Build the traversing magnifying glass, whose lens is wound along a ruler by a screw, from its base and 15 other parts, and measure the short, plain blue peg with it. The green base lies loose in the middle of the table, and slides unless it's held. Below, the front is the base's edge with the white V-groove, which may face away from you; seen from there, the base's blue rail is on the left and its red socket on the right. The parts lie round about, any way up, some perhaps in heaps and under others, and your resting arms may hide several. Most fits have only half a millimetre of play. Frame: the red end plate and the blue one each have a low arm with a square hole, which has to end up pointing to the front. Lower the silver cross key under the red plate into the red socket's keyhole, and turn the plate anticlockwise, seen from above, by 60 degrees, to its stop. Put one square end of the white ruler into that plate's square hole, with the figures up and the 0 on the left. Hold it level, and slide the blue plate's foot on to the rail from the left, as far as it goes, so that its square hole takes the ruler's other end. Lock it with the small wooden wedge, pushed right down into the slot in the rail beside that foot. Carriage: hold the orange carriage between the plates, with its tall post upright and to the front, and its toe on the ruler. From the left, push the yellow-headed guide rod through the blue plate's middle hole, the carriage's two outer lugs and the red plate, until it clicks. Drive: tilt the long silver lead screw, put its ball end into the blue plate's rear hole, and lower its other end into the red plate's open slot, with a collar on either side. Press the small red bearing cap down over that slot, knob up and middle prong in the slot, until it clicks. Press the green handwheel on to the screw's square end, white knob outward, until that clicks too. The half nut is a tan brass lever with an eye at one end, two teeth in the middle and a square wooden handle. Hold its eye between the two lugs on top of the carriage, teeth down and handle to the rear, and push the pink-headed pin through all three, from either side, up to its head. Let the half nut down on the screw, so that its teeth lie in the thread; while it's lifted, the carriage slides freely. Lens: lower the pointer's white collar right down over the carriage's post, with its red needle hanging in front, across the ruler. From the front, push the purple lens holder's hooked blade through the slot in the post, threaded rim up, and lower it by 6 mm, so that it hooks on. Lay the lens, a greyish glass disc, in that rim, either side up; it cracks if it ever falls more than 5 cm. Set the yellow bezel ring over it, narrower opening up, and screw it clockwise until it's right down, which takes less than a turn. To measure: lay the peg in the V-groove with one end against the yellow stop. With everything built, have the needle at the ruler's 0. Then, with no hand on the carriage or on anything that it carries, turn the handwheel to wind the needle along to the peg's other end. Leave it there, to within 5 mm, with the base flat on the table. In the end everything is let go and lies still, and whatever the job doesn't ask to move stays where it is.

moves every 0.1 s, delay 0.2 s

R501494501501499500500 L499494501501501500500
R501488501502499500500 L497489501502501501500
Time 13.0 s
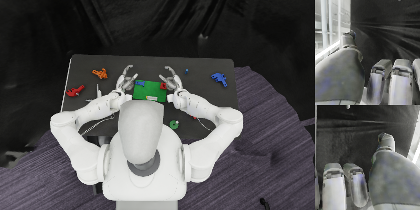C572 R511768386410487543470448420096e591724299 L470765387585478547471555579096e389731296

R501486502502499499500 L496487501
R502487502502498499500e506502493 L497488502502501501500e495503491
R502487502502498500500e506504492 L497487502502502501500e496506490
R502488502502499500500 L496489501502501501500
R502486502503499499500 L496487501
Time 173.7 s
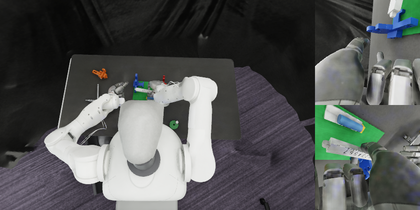C572 R489794366466594494487489401017e545681324 L454788379575531559449583522033e383741277

R503506502502499499490e507509502 L504502508499500501500
R503505502502499499490 L504502506
R502505502502499498490 L503502506
R502505501 L503502505
R502504501501499499490e506506501 L503501504500500501500e501494510
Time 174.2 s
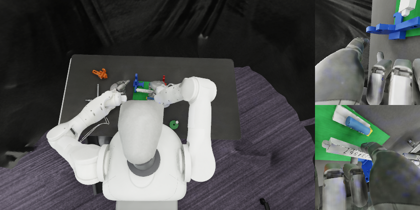C572 R490798367469595497489494401017e545684325 L455790383574532559448583521033e385740283

R502503501502499499490e507507501 L503501504e500492511
R502503502 L501500505
R501503501501500499490 L502501504
R501503501 L502501503500500501500
R501503501501499499490 L502501503
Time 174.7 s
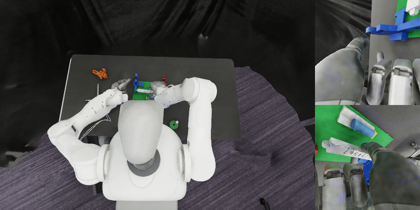C572 R491800367471596499491496401017e546686325 L457790386574533559447582520033e386738286

R502502501 L502501503
R501502501e505504500 L502501502e500494507
R501502501501500499490e505505501 L502501503e500493508
R502502501 L500500504499499501500
R501502501 L502500503
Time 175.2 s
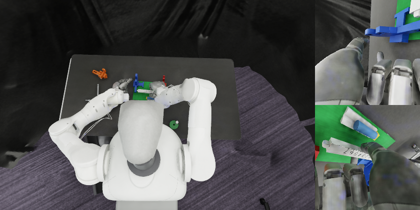C572 R492801367473596500492498400017e546688326 L458791387573534559446582520033e387738288

R501502501501499499490 L502501503
R501502501 L501501502
R501502501 L502501502
R501502500501500500490 L502501502
Le500495505
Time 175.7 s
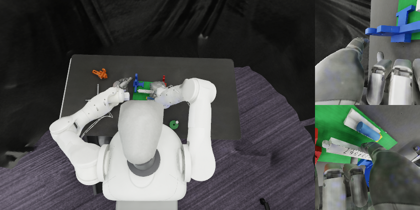C572 R492802368474597501492499400017e546689326 L458791389573535559445582519033e388737290

Le499495504
hold
hold
hold
hold
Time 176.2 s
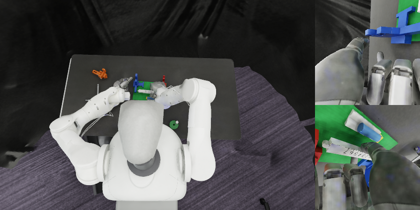C572 R492803368474597502493500400017e546689326 L459791389573535559446582519033e388736291

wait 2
R501501501501500500490
R501502501502499499490
R502503501503499499490
R501502501
hold
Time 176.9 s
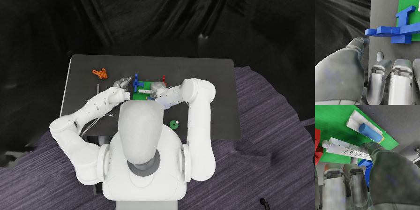C572 R493803368475597503493502400017e546689326 L459791389573535559446582519033e388736291

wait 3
R501500500
R503499499500501501490
R503499499
R502500500
R503500500
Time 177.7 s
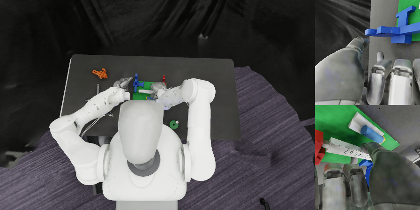C572 R494803368474597505493503400017e546690326 L459791389573535559446582519033e388736291

R504500500
R503500500
R503500500
R504500500e508502500
R503500500e507502500
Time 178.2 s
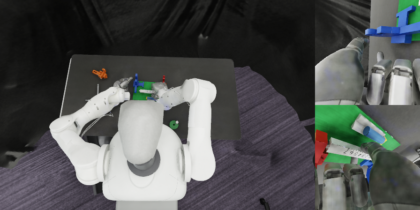C572 R495803368474596505492503400017e547690326 L459791389573535559446582519033e388736291

hold
hold
hold
hold
R501501499
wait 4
L500502500502507504465
L500505499504515507465
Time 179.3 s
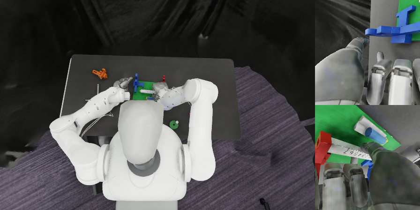C572 R496803368474596505492503400017e549690326 L459791389573535559446582519033e388736291

L500506499504516507493
L500506499504516507500
L501506499504516507500
L500506499504516507500
L501506498504516507500e500489509
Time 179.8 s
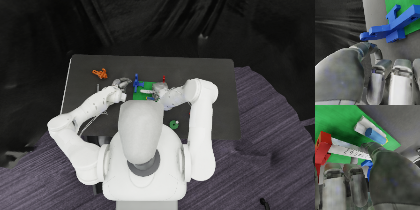C572 R496804368474596505492503400017e549690326 L460794388582540541444573539000e387732293

L501506498504516508500e501489510
L501505499504517508500
L501505499504516507500
L501503500503509504500
L501503500502508503500
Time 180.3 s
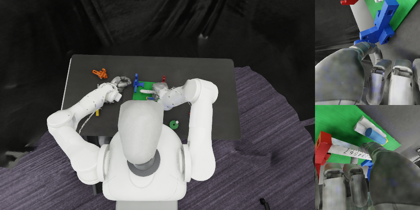C572 R496804368474596505492503400017e549690326 L460798387585549519451562561000e388728296

L502504499502511504500
L501503499503510504500
L501503499503510504500
L501503499502509504500
L502503499502509504500
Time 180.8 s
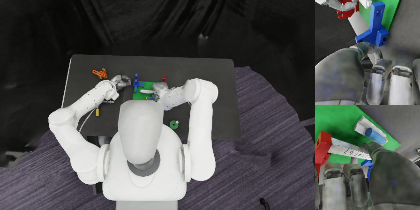C572 R496804368474596505492503400017e549690326 L460800386584555506459555573000e389727299

L501503499502508504500
L501503500502507503500
L501503500502508503500
L502503499502509504500
L502502499502508504500
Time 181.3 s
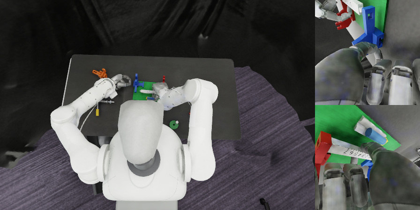C572 R496804368474596505492503400017e549690326 L461801386580560496467549580000e391726301

L501502499502508504500
L501503499502509504500
L501503499502509503500
L501503499502508503500
L501502500501504502500
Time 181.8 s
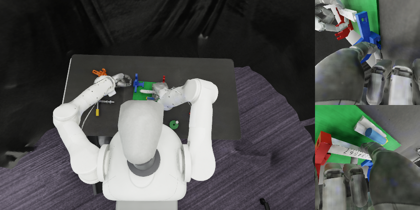C572 R496804368474596505492503400017e549690326 L461803385574566486477544587000e394725304

hold
hold
hold
L503500499
L504500499
L504500500
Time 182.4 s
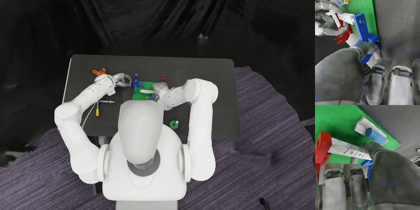C572 R496804368474596505492503400017e549690326 L461804385572568483481542589000e395725305

L504500500
L504500500
L504500500
L503501500
L503501500
